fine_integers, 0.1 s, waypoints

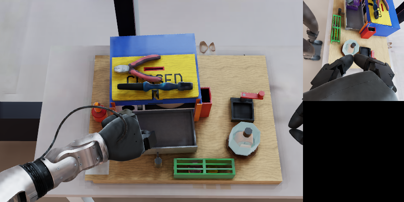R 304 -245 189, 23 63 -74, 95 2 31, 0, tips -10 74 122, -9 82 120, -47 34 57. L 324 78 77, 39 5 -92, 10 -100 -2, 38, tips 27 53 121, 30 100 126, 51 33 44. Camera 3 2 892, 45 3 -89, 4 -100 -1
30420,-24523,18859,-17850,-20373,-9760,0,-955,7410,12190,-864,8204,12010,-4733,3420,5681,32360,7833,7676,-30417,-1420,-6175,3811,2703,5334,12097,3005,9989,12634,5106,3315,4437

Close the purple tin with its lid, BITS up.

30381,-24468,18828,-17919,-20222,-9724,0,-947,7468,12158,-875,8239,12026,-4733,3421,5678,32134,7942,7133,-30386,-1438,-5983,0,2721,5279,12101,3020,10049,12644,5104,3316,4431
